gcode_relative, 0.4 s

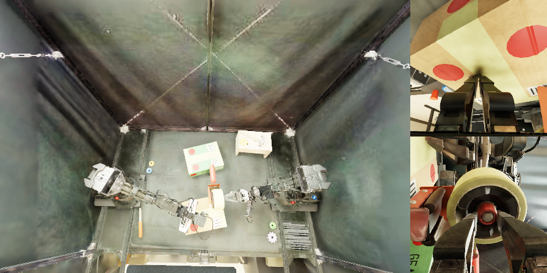R -54 -87 187, -22 97 10, -11 -12 99, 23. L -151 41 99, -18 -49 -85, 94 -33 -1, 0. Camera -175 8 1137, 44 0 -90, 2 -100 1

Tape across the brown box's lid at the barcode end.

T1 G91 G1 X25.2 Y4.9 Z2.9 A0.0 B0.0 C0.2 S0.0
